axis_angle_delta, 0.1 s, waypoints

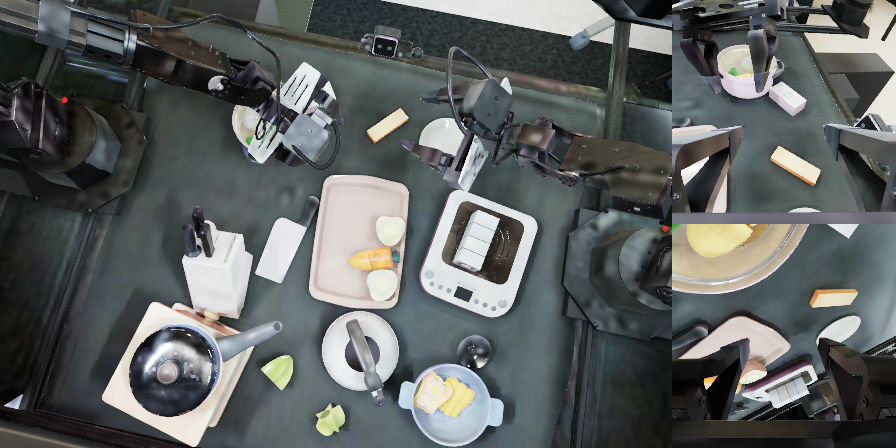R -92 -68 95, -5 60 -80, -84 41 36, 61. L -123 70 154, -26 -86 -45, -97 21 15, 61. Camera 160 13 759, -18 -4 -98, -22 98 0

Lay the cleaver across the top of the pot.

right position: 1.5 -0.1 -0.6; rotation: -0.46 0.23 -0.85 11.7
